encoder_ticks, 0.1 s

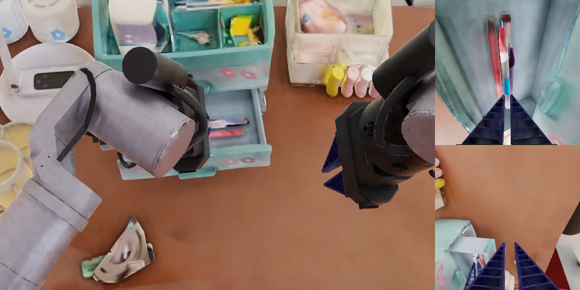R joints -49 -44 29 -100 -61 90 45, 426 -142 145, 17 17 -97, -98 1 -17, 17. L joints -59 22 -35 -69 42 68 -38, 541 10 105, 40 -26 -88, 91 0 42, 10. Camera 143 38 859, 43 -5 -90, -11 -99 0
1490,1547,2383,914,1357,3074,2562,17,1380,2293,1649,1263,2527,2822,1617,10

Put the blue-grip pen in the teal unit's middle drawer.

1490,1547,2383,914,1357,3074,2562,16,1380,2293,1649,1263,2527,2822,1617,23
